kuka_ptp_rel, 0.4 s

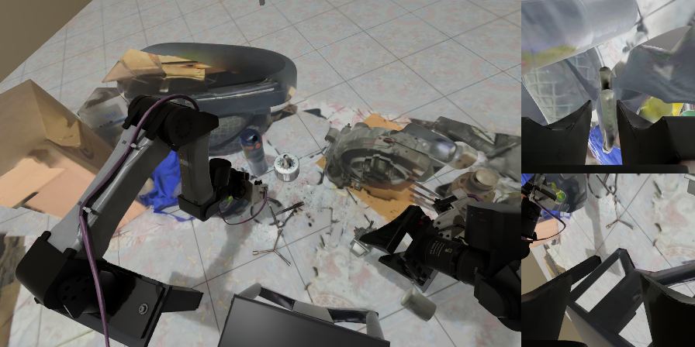R joints 13 130 21 54 -32 45, 229 -146 287, 35 62 -70, -23 -67 -70, 76. L joints -11 173 55 76 -5 81, 395 287 142, 74 -5 -67, -67 -3 -74, 27. Camera 83 -15 821, 43 27 -86, 29 -94 -15

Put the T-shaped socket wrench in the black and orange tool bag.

R: PTP_REL {A1 -0.01, A2 -0.01, A3 -0.05, A4 0.05, A5 0.00, A6 -0.01}
R: GRIP(76.0)
L: PTP_REL {A1 -1.16, A2 -20.39, A3 -16.09, A4 -11.35, A5 1.14, A6 -8.69}
L: GRIP(26.9)
